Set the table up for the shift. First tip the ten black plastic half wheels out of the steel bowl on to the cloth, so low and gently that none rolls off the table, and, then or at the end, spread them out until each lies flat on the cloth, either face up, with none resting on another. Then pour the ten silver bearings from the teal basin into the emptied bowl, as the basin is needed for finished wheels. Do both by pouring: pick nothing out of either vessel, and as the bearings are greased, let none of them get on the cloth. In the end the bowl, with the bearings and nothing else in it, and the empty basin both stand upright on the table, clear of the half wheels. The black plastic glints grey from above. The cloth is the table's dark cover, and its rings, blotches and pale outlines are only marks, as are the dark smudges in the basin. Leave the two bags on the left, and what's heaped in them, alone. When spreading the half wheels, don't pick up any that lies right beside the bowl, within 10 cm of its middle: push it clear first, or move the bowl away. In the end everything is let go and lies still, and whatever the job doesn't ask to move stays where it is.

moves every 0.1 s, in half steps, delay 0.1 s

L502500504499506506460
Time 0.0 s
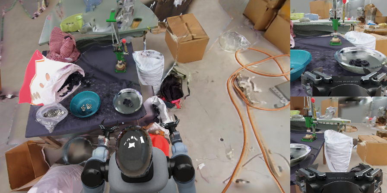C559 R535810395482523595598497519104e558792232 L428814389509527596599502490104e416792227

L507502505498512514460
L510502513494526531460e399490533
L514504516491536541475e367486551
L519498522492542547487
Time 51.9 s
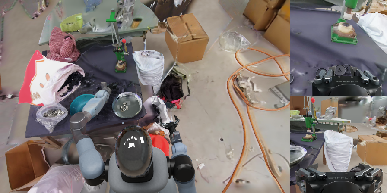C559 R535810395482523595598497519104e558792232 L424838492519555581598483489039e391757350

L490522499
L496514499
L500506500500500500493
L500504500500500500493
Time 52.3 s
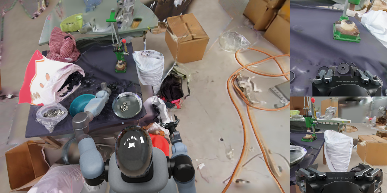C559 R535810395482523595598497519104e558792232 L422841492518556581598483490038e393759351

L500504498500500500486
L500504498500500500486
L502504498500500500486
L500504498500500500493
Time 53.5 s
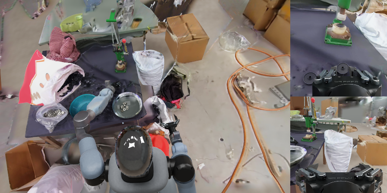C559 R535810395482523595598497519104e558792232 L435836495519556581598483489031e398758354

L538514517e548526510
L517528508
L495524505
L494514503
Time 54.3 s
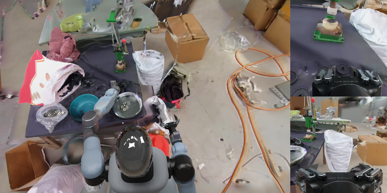C559 R535810395482523595598497519104e558792232 L441842497518556581598483490040e405761355

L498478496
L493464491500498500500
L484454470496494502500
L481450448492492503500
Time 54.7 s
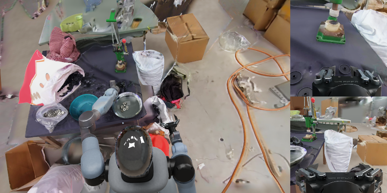C559 R535810395482523595598497519104e558792232 L437838493514558580599485494040e398759353

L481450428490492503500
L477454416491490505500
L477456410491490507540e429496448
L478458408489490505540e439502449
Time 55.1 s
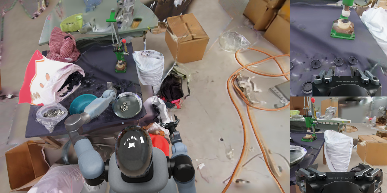C559 R535810395482523595598497519104e558792232 L428830476502565576600492504051e382755345

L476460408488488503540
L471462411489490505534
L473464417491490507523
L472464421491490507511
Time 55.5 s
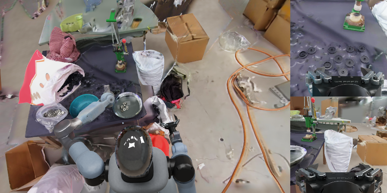C559 R535810395482523595598497519104e558792232 L420824457491572569599498515101e372754336

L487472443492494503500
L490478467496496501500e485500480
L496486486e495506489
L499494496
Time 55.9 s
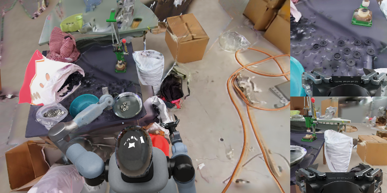C559 R535810395482523595598497519104e558792232 L417821449488575566598500518103e368752332

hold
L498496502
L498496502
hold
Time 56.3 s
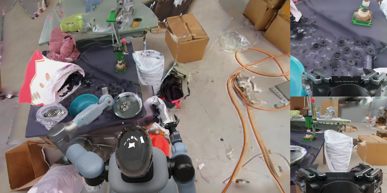C559 R535810395482523595598497519104e558792232 L417820449488574566598500518103e367753331

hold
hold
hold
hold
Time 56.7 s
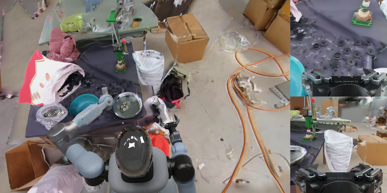C559 R535810395482523595598497519104e558792232 L417820449488574566598500518103e367753331

hold
hold
hold
hold
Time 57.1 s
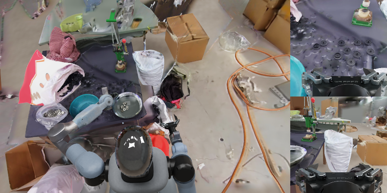C559 R535810395482523595598497519104e558792232 L417820449488574566598500518103e367753331

done
